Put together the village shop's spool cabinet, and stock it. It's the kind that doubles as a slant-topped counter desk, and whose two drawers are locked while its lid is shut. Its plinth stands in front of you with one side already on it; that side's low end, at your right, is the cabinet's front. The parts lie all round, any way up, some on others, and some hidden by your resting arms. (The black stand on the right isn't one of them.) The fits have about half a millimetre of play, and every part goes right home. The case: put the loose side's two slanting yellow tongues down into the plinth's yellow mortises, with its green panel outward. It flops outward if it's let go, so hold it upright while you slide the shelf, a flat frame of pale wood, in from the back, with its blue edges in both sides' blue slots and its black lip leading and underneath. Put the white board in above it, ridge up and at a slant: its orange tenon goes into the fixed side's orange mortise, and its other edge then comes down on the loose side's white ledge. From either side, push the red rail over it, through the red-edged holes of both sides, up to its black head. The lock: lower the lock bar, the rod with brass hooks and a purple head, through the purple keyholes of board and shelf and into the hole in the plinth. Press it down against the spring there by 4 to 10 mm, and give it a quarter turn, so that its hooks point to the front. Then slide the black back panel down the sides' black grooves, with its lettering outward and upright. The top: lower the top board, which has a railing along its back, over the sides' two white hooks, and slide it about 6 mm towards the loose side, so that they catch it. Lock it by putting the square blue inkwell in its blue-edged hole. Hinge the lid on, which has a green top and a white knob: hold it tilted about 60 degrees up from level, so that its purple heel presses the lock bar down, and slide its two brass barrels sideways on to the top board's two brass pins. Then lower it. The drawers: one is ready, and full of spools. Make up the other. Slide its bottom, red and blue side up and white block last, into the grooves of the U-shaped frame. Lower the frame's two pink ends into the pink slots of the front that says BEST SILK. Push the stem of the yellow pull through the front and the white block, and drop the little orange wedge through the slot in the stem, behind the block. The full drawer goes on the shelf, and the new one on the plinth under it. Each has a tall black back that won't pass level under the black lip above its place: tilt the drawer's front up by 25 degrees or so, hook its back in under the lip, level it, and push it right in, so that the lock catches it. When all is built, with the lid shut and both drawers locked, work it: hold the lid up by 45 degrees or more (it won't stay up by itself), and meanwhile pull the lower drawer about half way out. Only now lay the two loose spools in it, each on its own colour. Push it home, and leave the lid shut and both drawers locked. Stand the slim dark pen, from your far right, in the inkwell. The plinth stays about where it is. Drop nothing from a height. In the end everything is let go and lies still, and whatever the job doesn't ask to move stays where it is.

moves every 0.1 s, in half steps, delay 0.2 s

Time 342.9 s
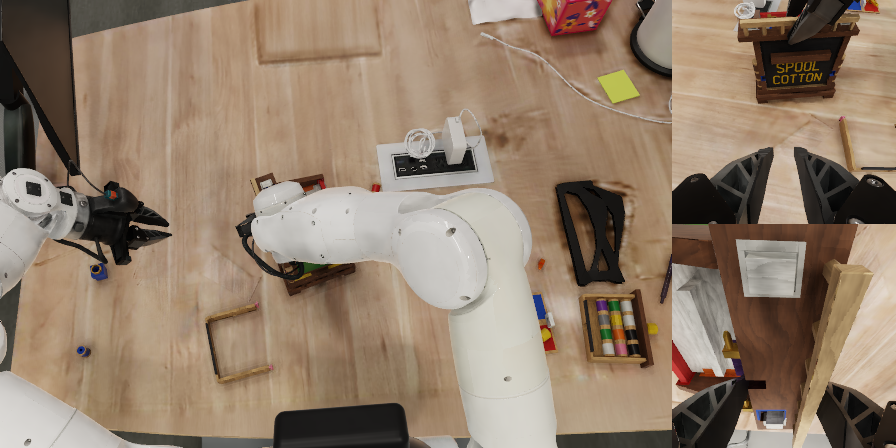C566 R469751370483587547407501463044e531643308 L422746357562577517526500404017e397653281

hold
R500500496
R500500494
R503500492
R503500492
R503500492
R503500490e514502505
R503500492e514504507
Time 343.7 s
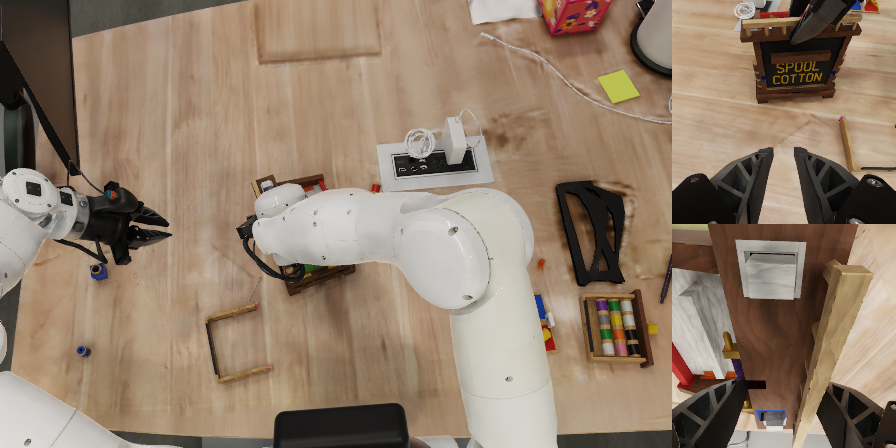C566 R469751369483587547407501463044e531643308 L422746357562577517526500404017e397653281

R502502494
hold
hold
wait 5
R502500500500500500514
R500500500500500500510
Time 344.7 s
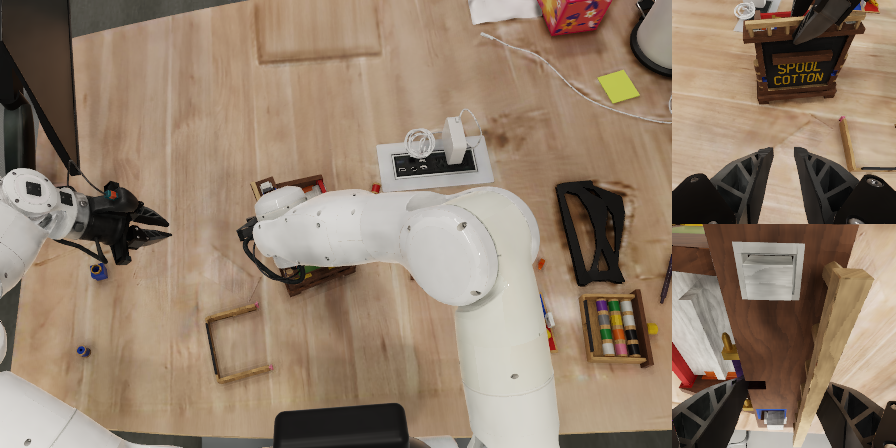C566 R469751368482587547407501463044e533643309 L422746357562577517526500404017e397653281

R500500502500500500508
R498498504
R503476492
R505454480
R506436472
